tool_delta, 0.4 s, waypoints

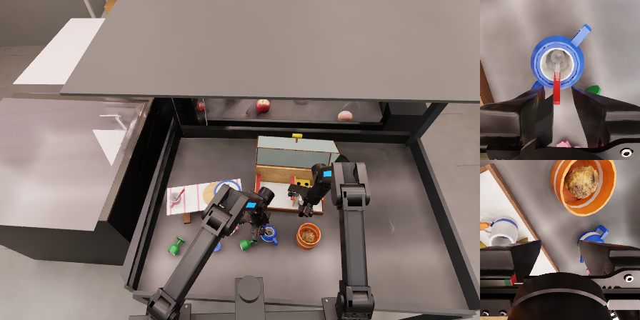R 240 1088 494, -30 95 -13, -42 -25 -87, 55. L 73 1138 437, 19 98 -4, -29 1 -96, 30. Camera 1219, -2 82 57, 100 2 0

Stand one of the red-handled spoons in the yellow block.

R482545489488482526473 L500499500501500500470
